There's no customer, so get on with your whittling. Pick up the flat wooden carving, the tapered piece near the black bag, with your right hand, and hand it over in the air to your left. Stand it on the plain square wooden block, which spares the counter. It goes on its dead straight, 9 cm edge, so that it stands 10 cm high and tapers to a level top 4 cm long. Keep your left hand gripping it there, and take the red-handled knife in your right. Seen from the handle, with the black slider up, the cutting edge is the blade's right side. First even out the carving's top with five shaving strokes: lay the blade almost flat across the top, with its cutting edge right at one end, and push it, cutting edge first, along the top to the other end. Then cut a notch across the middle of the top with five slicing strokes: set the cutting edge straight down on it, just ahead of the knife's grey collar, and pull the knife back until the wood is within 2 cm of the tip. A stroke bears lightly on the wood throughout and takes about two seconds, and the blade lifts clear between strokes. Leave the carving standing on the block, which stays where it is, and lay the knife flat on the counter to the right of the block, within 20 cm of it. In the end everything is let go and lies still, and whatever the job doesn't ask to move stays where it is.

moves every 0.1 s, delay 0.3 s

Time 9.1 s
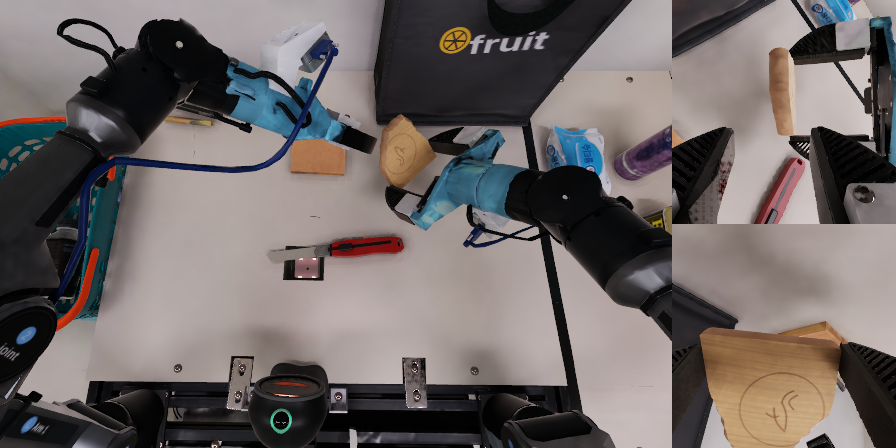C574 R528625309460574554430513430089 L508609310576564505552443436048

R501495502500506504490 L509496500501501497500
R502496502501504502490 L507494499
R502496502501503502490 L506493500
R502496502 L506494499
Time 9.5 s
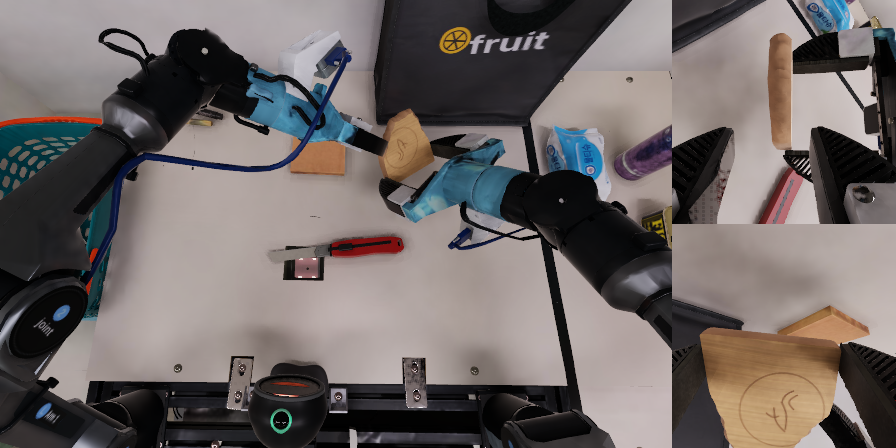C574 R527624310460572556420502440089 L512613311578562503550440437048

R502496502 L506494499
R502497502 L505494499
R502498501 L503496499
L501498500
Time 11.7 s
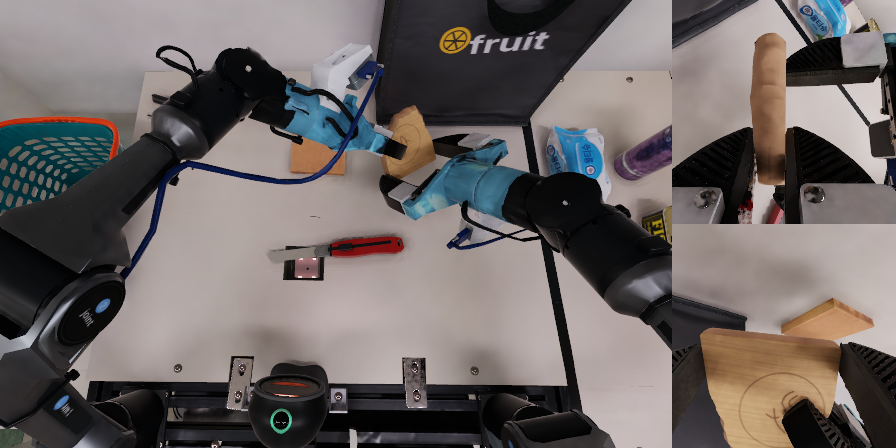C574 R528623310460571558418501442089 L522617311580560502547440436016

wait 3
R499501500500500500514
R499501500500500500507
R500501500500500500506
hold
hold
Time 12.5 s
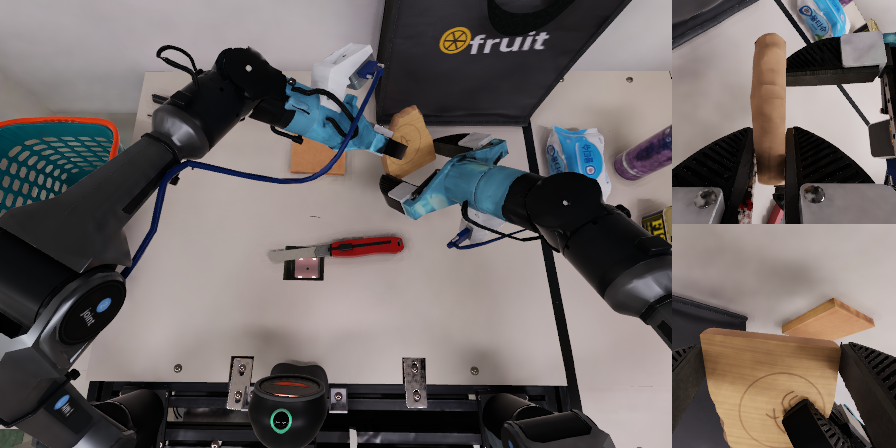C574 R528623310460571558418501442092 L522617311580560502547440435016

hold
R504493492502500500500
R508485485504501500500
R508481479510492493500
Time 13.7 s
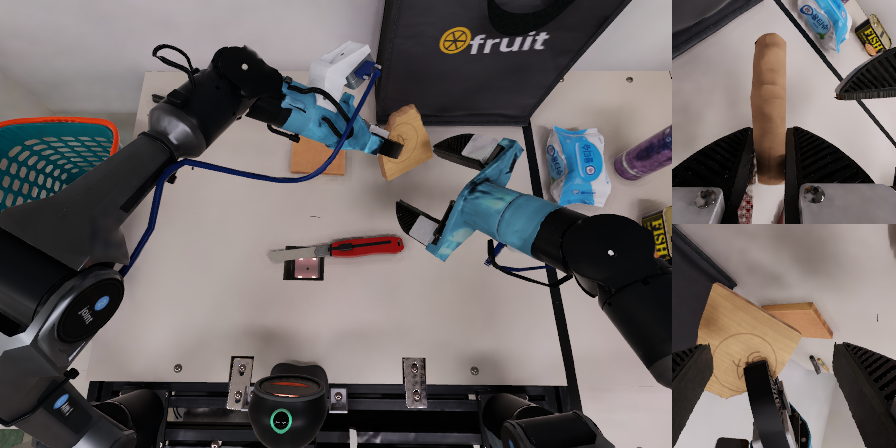C574 R528615299456566561450538422072 L519617313580560504545445430016

R488505484518461474500 L462503514519511505490
R486505485518460475500 L462504514519512506490
R486506486518459476500 L462505514519512506490
R486507487519458477500 L462508513519512507490
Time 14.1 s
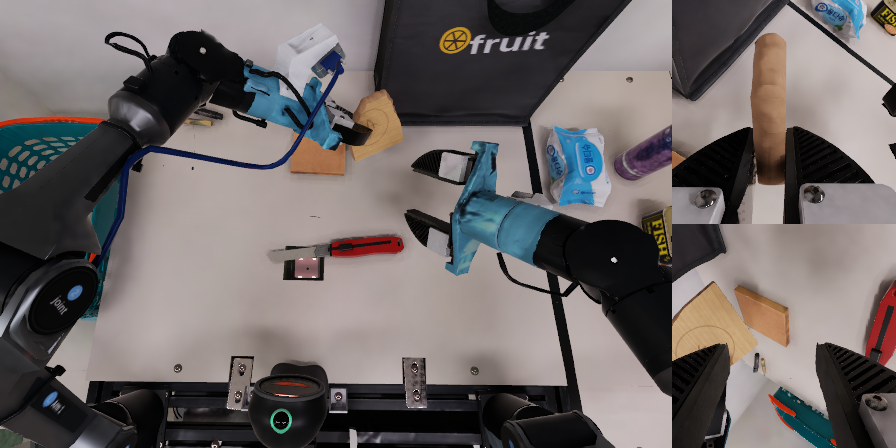C574 R526616295451568555497562421058 L508617320578562509539463416016

R485508489519458477500 L461510513518512507490
R485508490519458478500 L466513510515512506490
R486507491519458480500 L471516507512511506490
R487508491520457481500 L480518502507509505490
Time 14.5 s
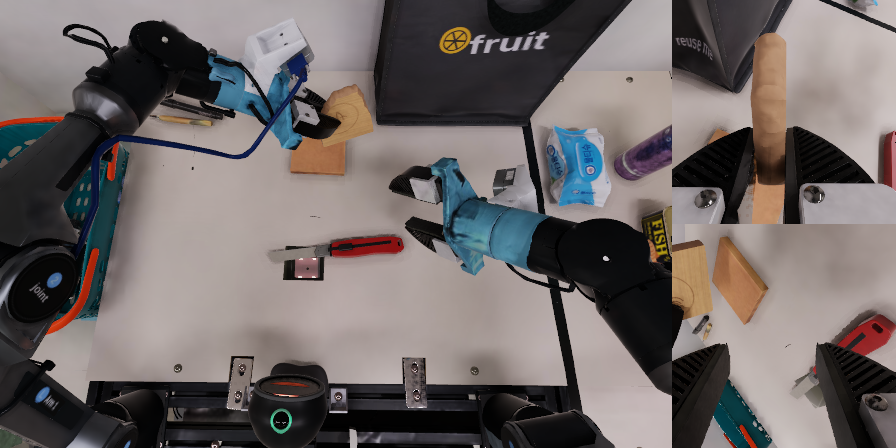C574 R522619290446571546545570444058 L496619325576564513530484406016

R487509491520457482500 L487519500504507504490
R486509491520456483500 L493515497501505502490
R487510491520456484500 L496511496500503501490
R488511491520455485500 L497508496
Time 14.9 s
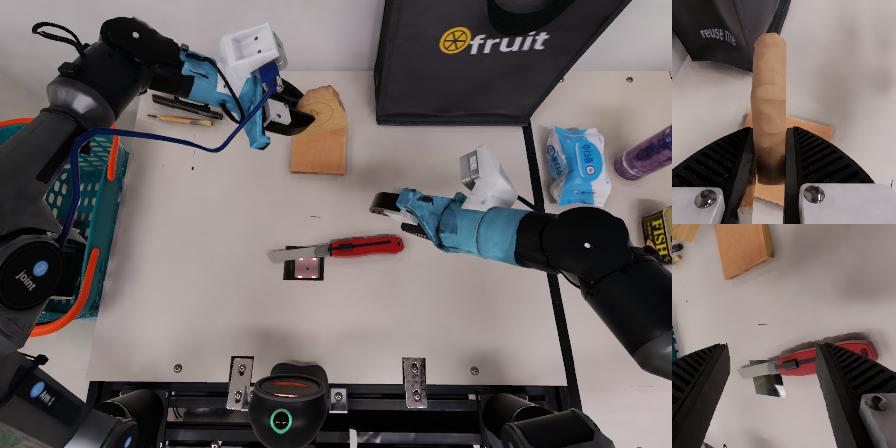C574 R518621287443574536575565487058 L487621329574566515521499402016

R488512491520455486500 L498507496
R489512491520455488500 L498506497
R490513492519454489500 L498506497
R491514493519454491500 L498505497
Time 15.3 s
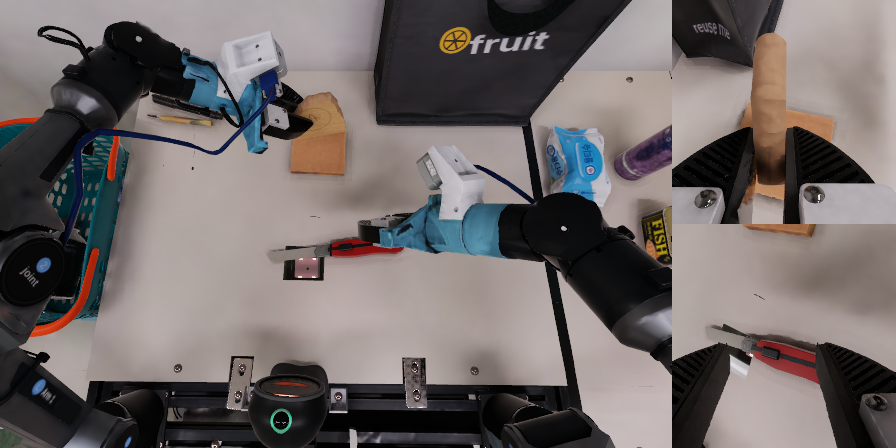C574 R514625284441577525579549537058 L486623329574566514518501402016

R491515493519453492500 L499503498
R493516493519453494500 L499502499
R494517494519453495500
R496515495517459497500
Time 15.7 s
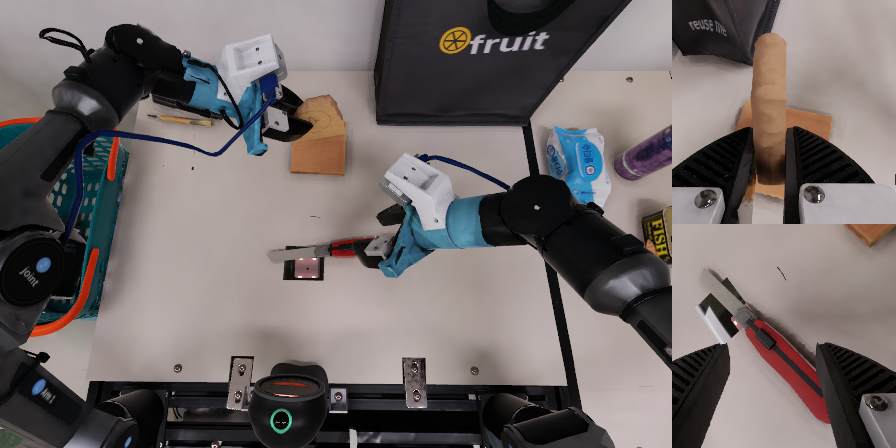C574 R511630282441580512555529579058 L486624328573567513517500401016

R497513496514465498500
R499509497510474499500
R499507497507480499500
R500504498504488500500
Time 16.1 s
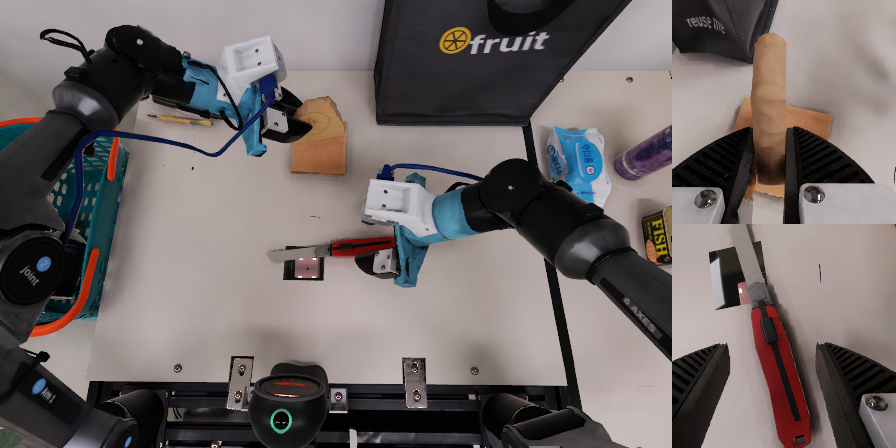C574 R509635281442581500513510599058 L486624328573567512517500401016

R500502498502493500500
R500500498500496500500
hold
hold
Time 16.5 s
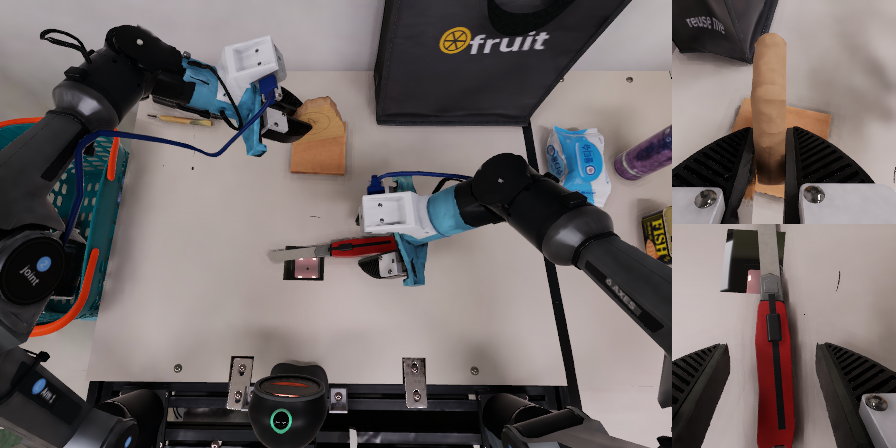C574 R509638280443582495494501600058 L486624328573567512517500401016

hold
hold
hold
hold
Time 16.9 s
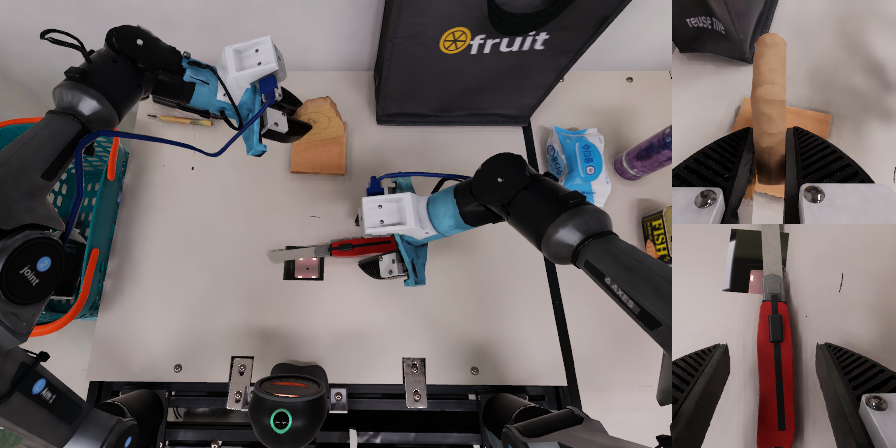C574 R509638280443582494492501600058 L486624328573567512517500401016

hold
hold
L500507500
L499513499
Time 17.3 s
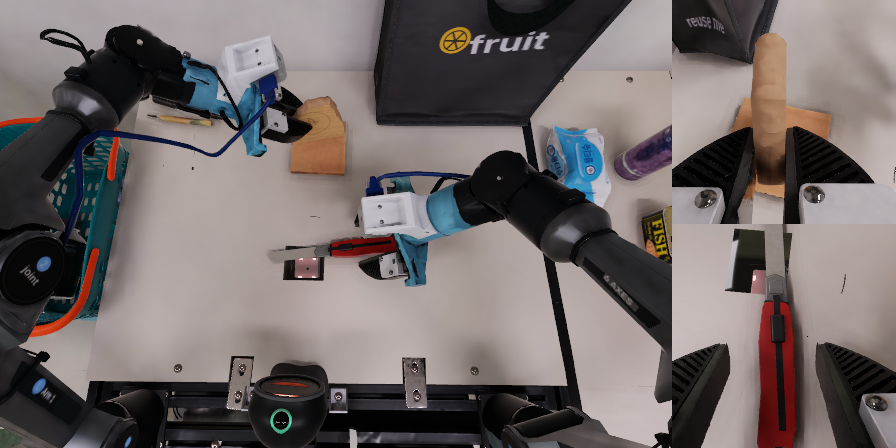C574 R509637280443582493491502600058 L486624328573567512517500401016

L498518499
L498519502
L498516504
L499513504
L499509504
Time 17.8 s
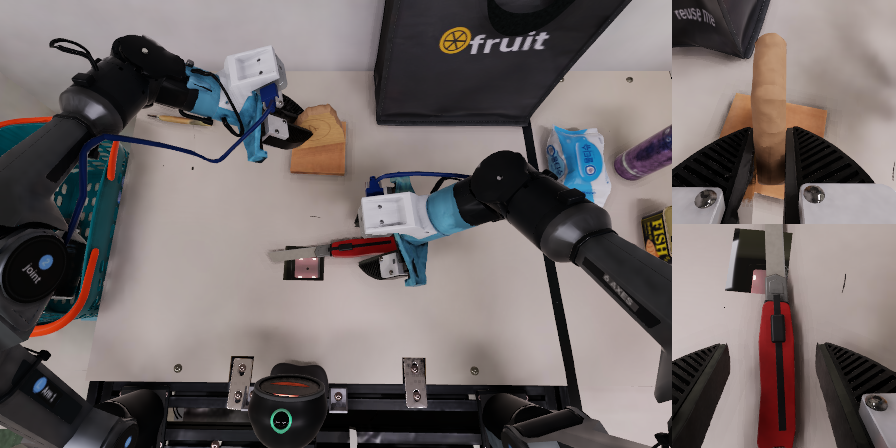C574 R509637280443582493491502600058 L486628326574567511516498401016

L499507504
L499506504
L499505503
L499504503
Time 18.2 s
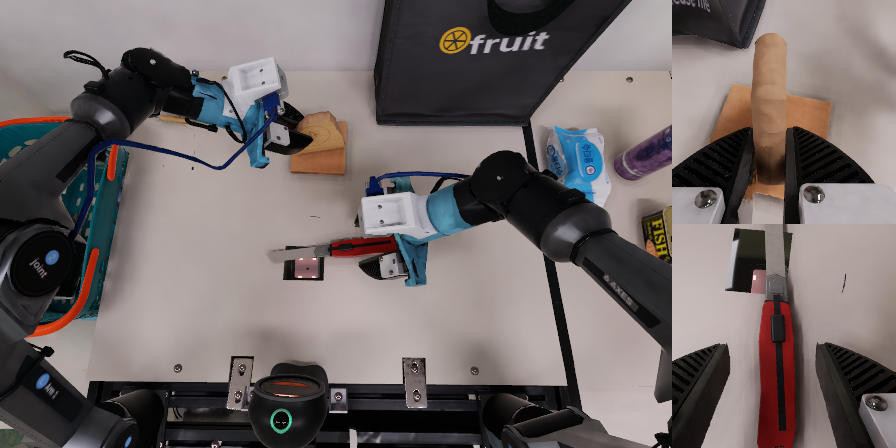C574 R509637280443582493491502600058 L486632326574567511516498401016

L499503503
L499502503
L499502503
L499502503
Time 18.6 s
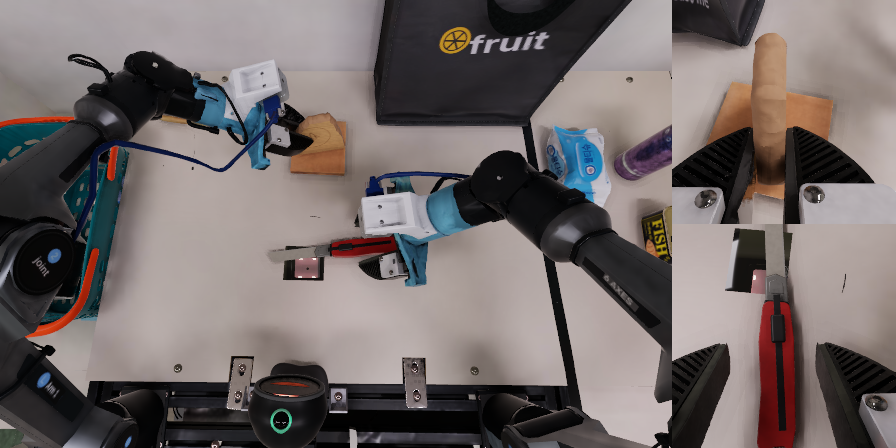C574 R509637280443582493491502600058 L486633326574566511516499401016

L499502502
L499501502
hold
hold
hold
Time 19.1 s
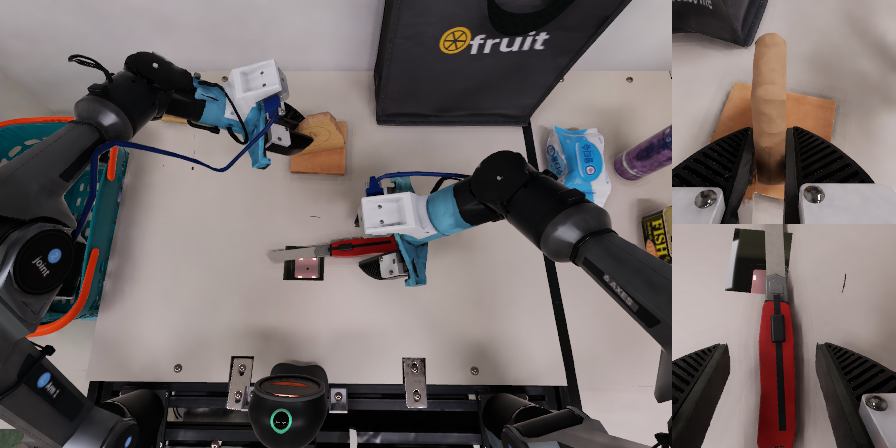C574 R509637280443582493491502600058 L486633327574566512517499401016

R501507502
R503514503500501500500
R503518502
R502519502
R502517501
R502514501
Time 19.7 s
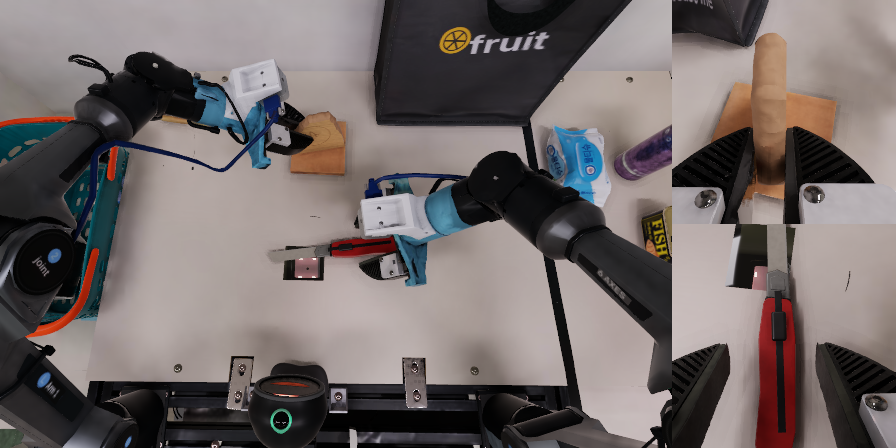C574 R509640280443582492489502599058 L486633327574566512517499401016

R501510501
R501508501
R501506500
R501505500
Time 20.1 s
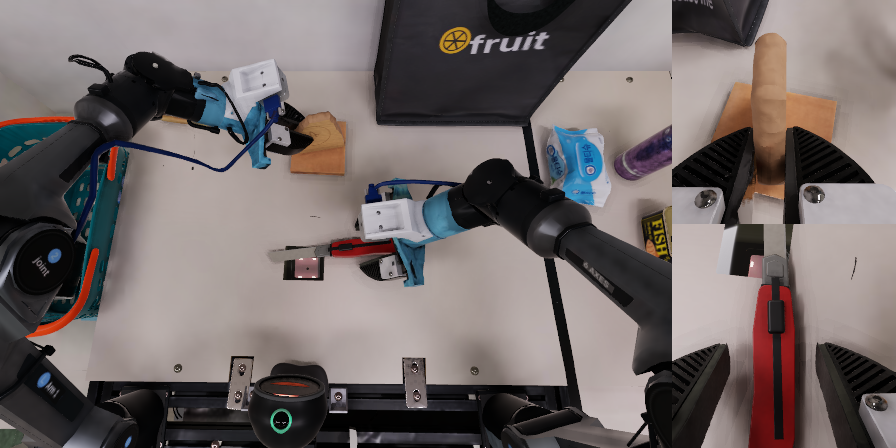C574 R510644280443582493489501599058 L486633327574566512517499401016

R502504500500503500460
R502503500500503500460
R501503499499502500460
R501502500499502500471
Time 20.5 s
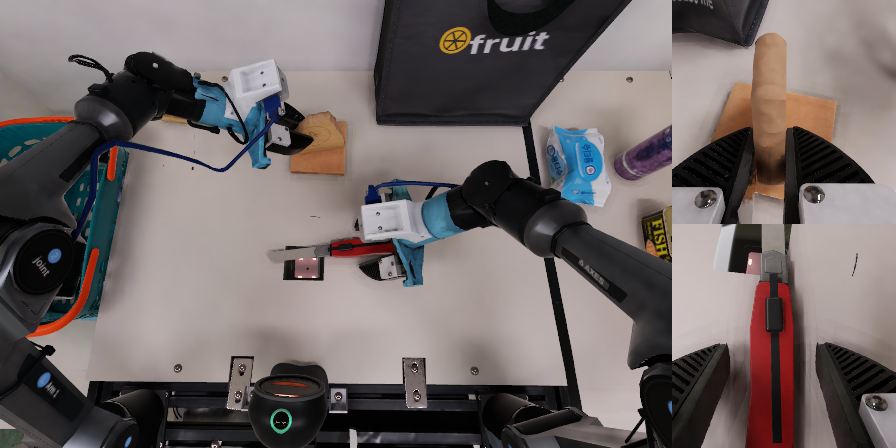C574 R510645280443582493489501599051 L486633327574566512517499401016

R501502500499502500471
R501502499500502500471
R501502499
hold
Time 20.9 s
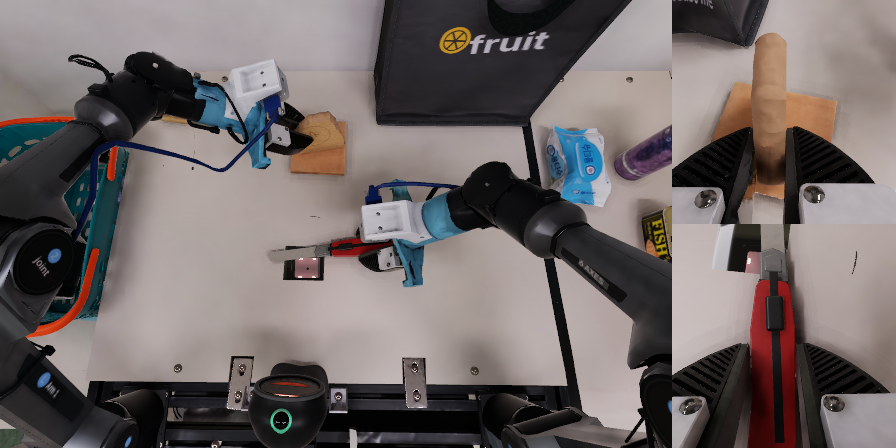C574 R510646280443582493490501599030 L486633327574566512517499401016

R501501499
hold
hold
hold
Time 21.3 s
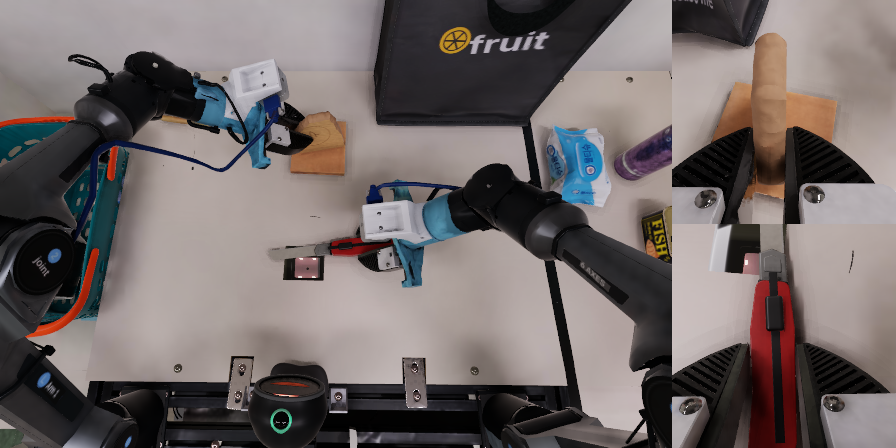C574 R510646281442582494492501600030 L486633327574566512517499401016

R501494499
R501487499
R507472492500506497490
R513458485501513495490
R515451480502518495490
R515452478503520495490
R513456479503521497490
R512458482504522498490
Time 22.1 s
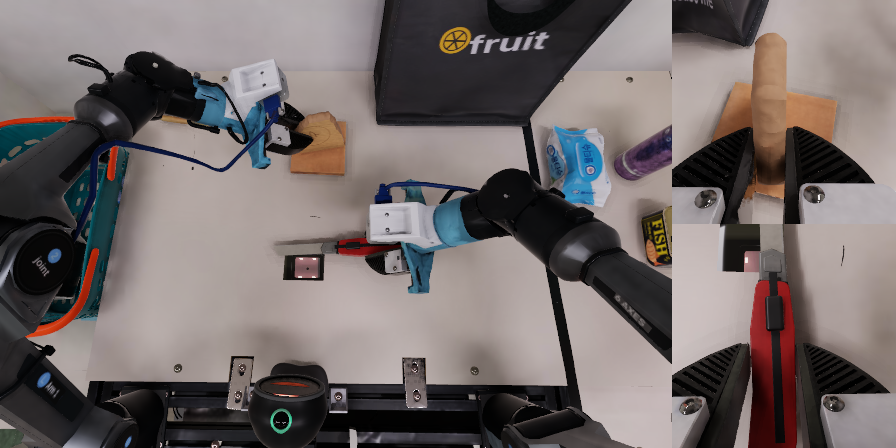C574 R513638278446584501502500600030 L486633327574566512517499401016

R510461486504522500490
R508463489504522501490
R506466494503523503490
R504468498503523504490
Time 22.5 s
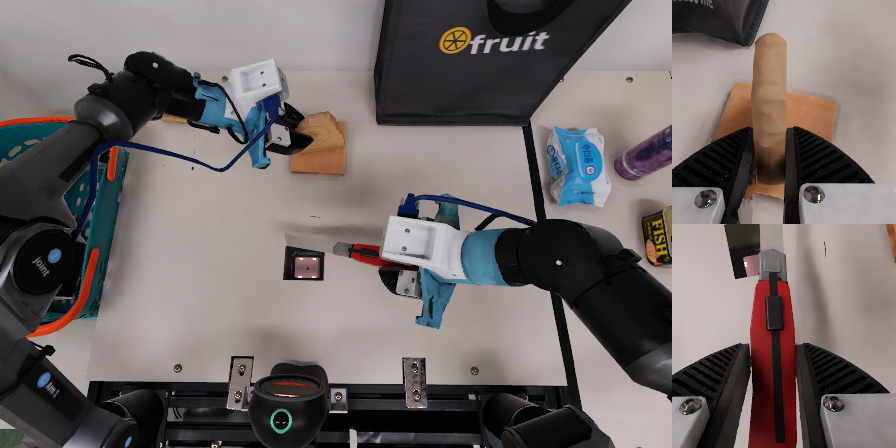C574 R518625271452586516525495597030 L486633327574566512517499401016

R501470504502523505490
R499470509502523506490
R494469515502524507490
R491468521502524508490
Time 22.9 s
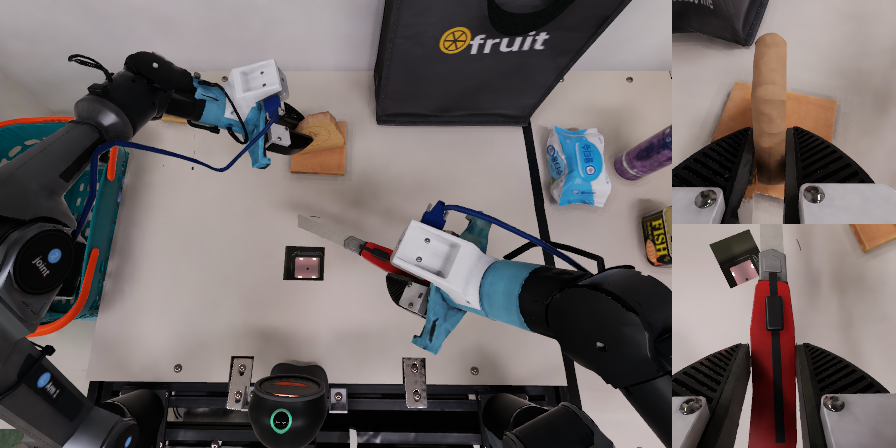C574 R520617267457586528547494588030 L486633327574566512517499401016

R486470525501524509490
R483473528501523509490
R479478530500523508490
R477480531500522508490
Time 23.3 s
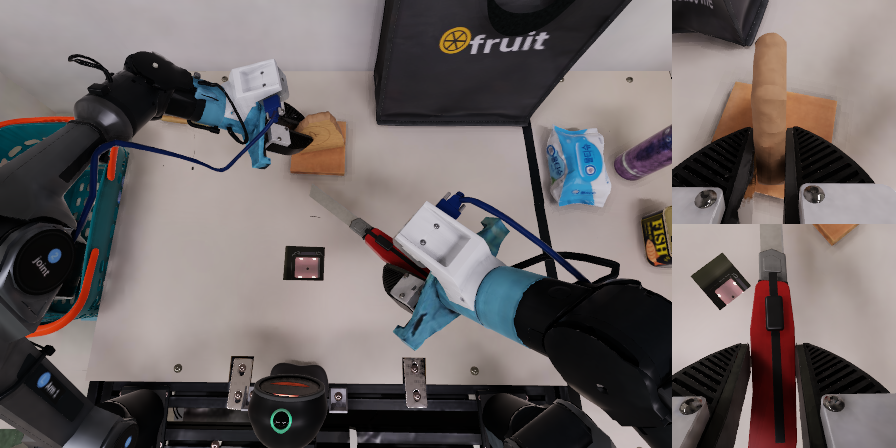C574 R519612270462585537568499573030 L486633327574566512517499401016

R474482533500523509490
R471483535500523510490
R468485536501523511490
R466486537502522511490
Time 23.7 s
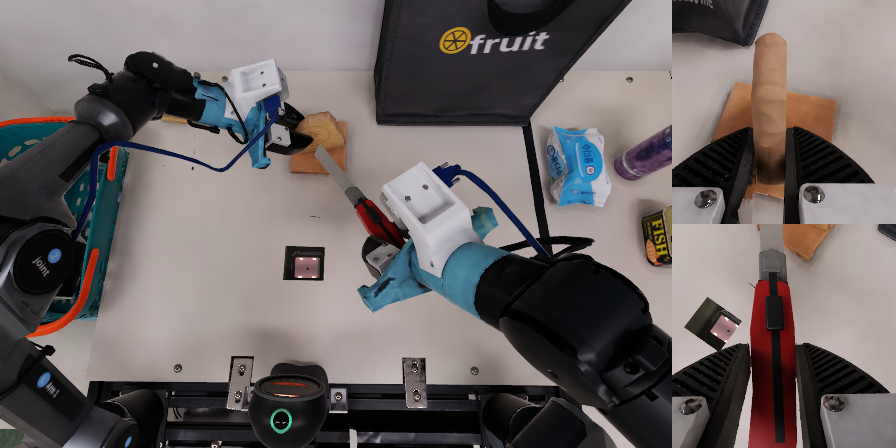C574 R514609277468584543584505553030 L486633327574566512517499401016

R463490538502522511490
R460493539502521511490
R462497537502517509490
R466499534502512507490
